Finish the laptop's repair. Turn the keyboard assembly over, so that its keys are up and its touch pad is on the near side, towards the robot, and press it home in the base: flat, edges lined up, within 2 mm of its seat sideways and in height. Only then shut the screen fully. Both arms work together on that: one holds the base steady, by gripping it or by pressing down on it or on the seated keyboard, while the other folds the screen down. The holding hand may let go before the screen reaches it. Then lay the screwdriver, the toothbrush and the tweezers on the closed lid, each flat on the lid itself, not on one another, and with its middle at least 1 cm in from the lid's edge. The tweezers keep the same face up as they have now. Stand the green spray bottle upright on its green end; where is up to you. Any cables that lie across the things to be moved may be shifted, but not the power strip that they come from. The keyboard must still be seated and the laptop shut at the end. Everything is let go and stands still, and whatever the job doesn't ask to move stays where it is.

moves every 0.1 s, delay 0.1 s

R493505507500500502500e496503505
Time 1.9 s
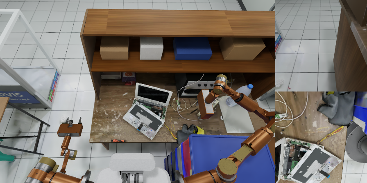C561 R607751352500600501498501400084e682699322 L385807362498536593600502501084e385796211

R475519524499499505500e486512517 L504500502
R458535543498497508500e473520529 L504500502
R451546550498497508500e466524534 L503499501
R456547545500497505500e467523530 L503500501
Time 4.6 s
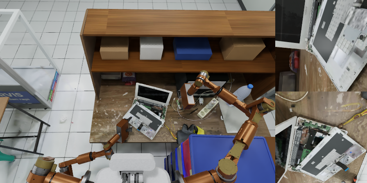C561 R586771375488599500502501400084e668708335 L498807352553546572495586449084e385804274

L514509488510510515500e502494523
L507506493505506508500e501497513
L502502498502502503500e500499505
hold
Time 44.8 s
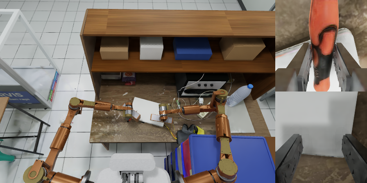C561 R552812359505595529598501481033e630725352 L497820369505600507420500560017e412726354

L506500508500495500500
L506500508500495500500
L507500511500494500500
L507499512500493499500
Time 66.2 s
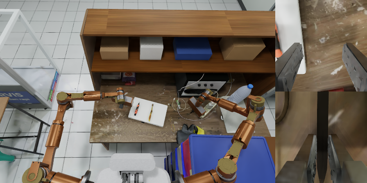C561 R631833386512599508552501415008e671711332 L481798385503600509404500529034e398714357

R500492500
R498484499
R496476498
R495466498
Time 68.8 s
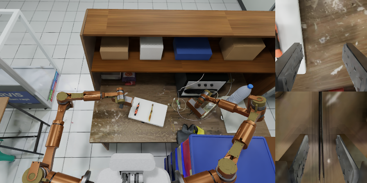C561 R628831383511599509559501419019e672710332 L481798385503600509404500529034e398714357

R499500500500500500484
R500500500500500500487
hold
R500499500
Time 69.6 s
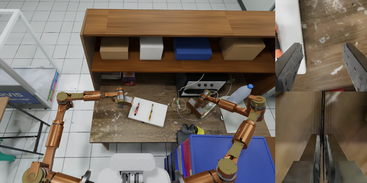C561 R628830382511599508559500419003e672709332 L481798385503600509404500529034e398714357

R500463501
R500464501
R500479501
R500494501
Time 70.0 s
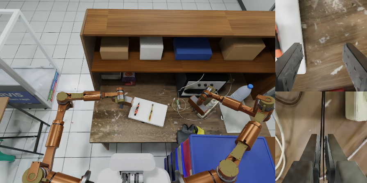C561 R628816383511599508559500419003e675702329 L481798385503600509404500529034e398714357

hold
hold
R496501499500497499498e498501502
R483505497498491497498e488504511
R466509494496483495498e474508523
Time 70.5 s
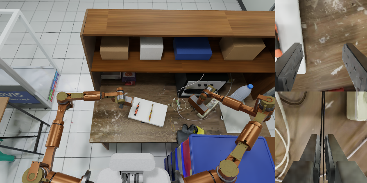C561 R626816382512599508561499421003e673702331 L481798385503600509404500529034e398714357

R451511491495475493498e460510532
R440510489494469490498e447511538
R433508487494464487498e434512540
R429505486495460486498e424510537
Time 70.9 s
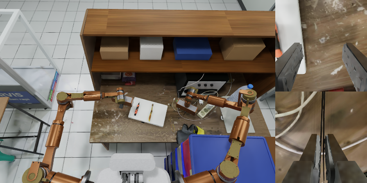C561 R606820378522597507586484451003e655706343 L481798385503600509404500529034e398714357

R429501486497459485498e418507532
R430496486499459483498e414505525
R433491486500460483498e414503517
R437488487501463484498e418500509
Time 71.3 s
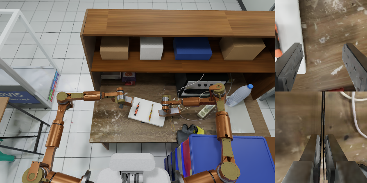C561 R577820372537590521591460508003e622709356 L481798385503600509404500529034e398714357

R445487488503468486498e427498502
R453488489504474488498e438498498
R465490492503481491498e454499496
R479493495502489495498e473499497
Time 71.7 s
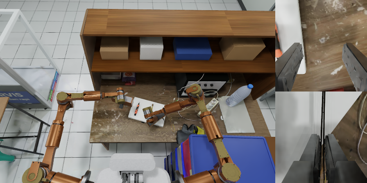C561 R556815367541581542571443542003e594709357 L481798385503600509404500529034e398714357

R492497498501496498498e489499498
hold
hold
hold
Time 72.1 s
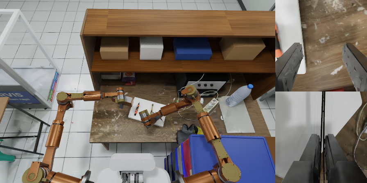C561 R552814367541579546566440546003e588709356 L481798385503600509404500529034e398714357

hold
R500501500
R500502500
R500502500
R500502500
R500503500
R500503500
R500503500
R500503500
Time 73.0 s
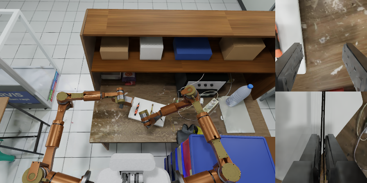C561 R553815367541579546566440545003e588709356 L481798385503600509404500529034e398714357

R500503500
R500502500
R500502500
R500503500
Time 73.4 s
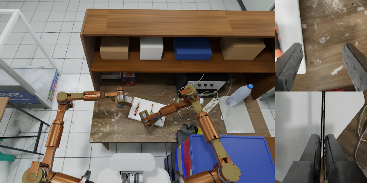C561 R553816367541579546566440546003e588710356 L481798385503600509404500529034e398714357

R500503500
R500502500
R500502500
R500503500
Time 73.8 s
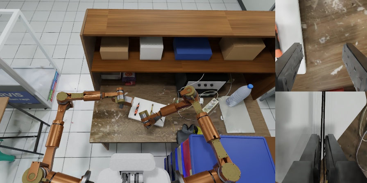C561 R553817367541579546566440546003e588711356 L481798385503600509404500529034e398714357

R500503500
R500502500
R500502500
R500503500
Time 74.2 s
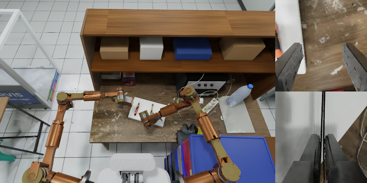C561 R553818367541579546566440546003e588712356 L481798385503600509404500529034e398714357

R500503500
R500503500
R500503500
R500503500
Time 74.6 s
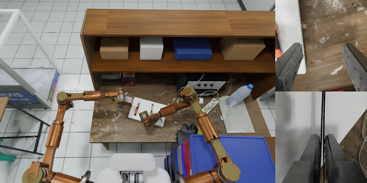C561 R553819367541579546565440546003e587712356 L481798385503600509404500529034e398714357

R499502500
R500502500
R500503500
R500503500
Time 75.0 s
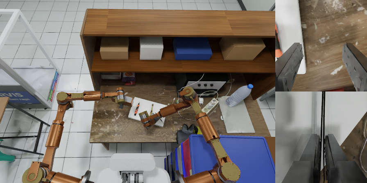C561 R553820367541579546566440546003e587713356 L481798385503600509404500529034e398714357

R500502500
R500502500
R500503500
R500503500
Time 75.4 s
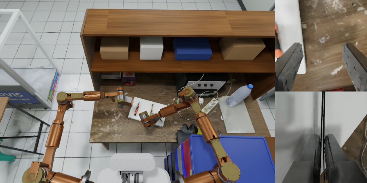C561 R553821367541579546566440546003e587714356 L481798385503600509404500529034e398714357

R500503500
R500502500
R500502500
R499502500
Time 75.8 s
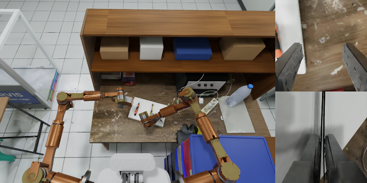C561 R553822367541579546566440546003e587714356 L481798385503600509404500529034e398714357

R499502500
R500503500
R500503500
R500502500
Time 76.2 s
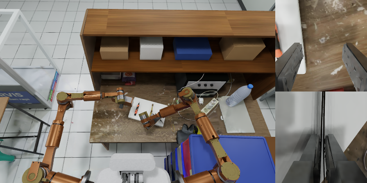C561 R553823367541579546566440546003e587715356 L481798385503600509404500529034e398714357

R500502500
R500503500
R500503500
R500502500
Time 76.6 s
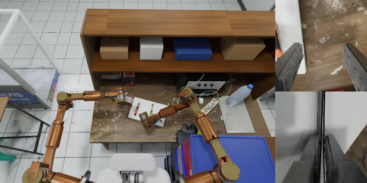C561 R553823367541579546565440546003e587716355 L481798385503600509404500529034e398714357

R500500500
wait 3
R500499499500500500514
R500498500500500500507
R498498499500500500506
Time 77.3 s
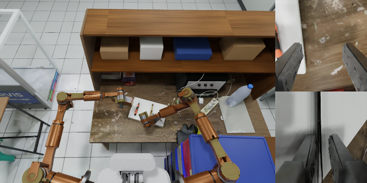C561 R553823367542578546565439545010e586715355 L481798385503600509404500529034e398714357

R496498498500500501505
R496498498500500500511
R496499497500500500509
R497499498
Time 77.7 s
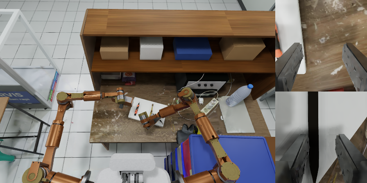C561 R553822367542578546565438545023e586715355 L481798385503600509404500529034e398714357

R497499498
R498499498
R498500498
R498496498
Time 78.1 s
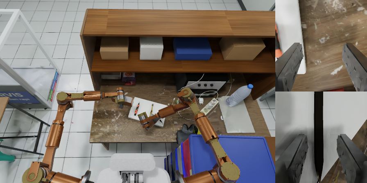C561 R551822366541579546565439545024e585715355 L481798385503600509404500529034e398714357

R497492498
R497494499
R499498500
hold
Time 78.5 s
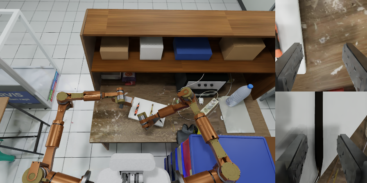C561 R550820365541579546565439546024e585713355 L481798385503600509404500529034e398714357

hold
R500486500
R500472500
R499466501
R500467500
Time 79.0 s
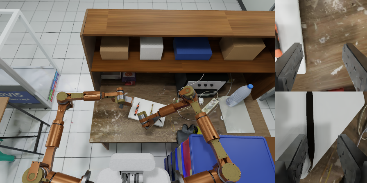C561 R550813365541579546565439546024e585709356 L481798385503600509404500529034e398714357

R500481501
R500494501
hold
hold
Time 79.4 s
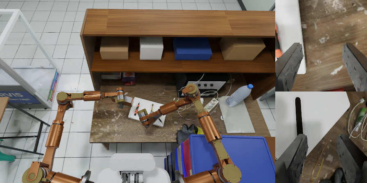C561 R550806365541579546565439545024e587704356 L481798385503600509404500529034e398714357

R502502504501501501500e504501501
R508506513504502505500e515502502
R517511524507504509500e530504504
R527515532510506513500e543506504
R536518537512506516500e554506503
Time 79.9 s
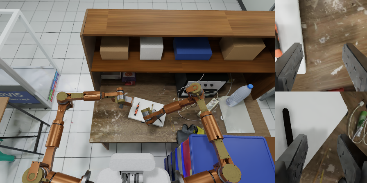C561 R554809372535579551573443538024e596705357 L481798385503600509404500529034e398714357

R543518538512506518500e563507499
R547517534512506519500e569507495
R551515528512505519500e572506489
R552512519510504520500e573503483
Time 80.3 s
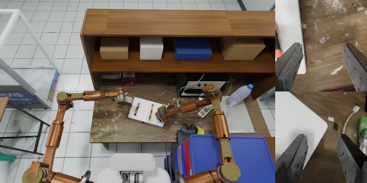C561 R572816387518576563589461522024e622707356 L481798385503600509404500529034e398714357

R551509509508502519500e571500478
R548506500506501517500e566498474
R542504492503501516500e559496472
R536502487502500514500e550494472
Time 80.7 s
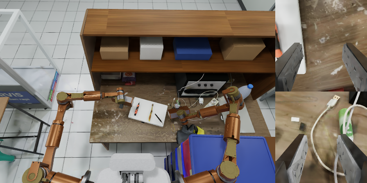C561 R591819390499571571598485516024e650707347 L481798385503600509404500529034e398714357

R530501485501499511500e540495475
R522501486500499507500e529495480
R513500491500500504500e516497488
R504500496e506499496
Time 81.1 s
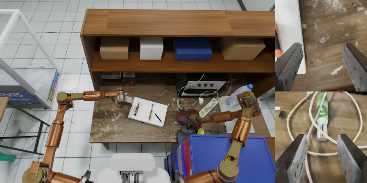C561 R602819385489569571599499516024e665705338 L481798385503600509404500529034e398714357

hold
hold
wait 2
R500506501
R499512502
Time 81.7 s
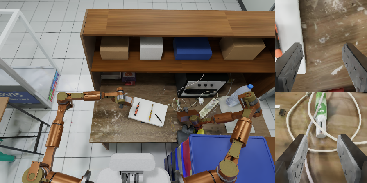C561 R603820384488569571599500517024e666706337 L481798385503600509404500529034e398714357

R499514501
R499514501
R499513501
R499512501
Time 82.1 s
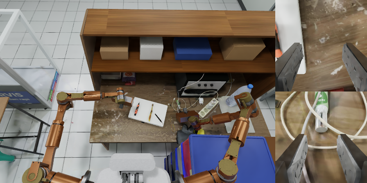C561 R602826385488569571599500517024e665709338 L481798385503600509404500529034e398714357

R499509501
R499505504
R499503507
R499502508
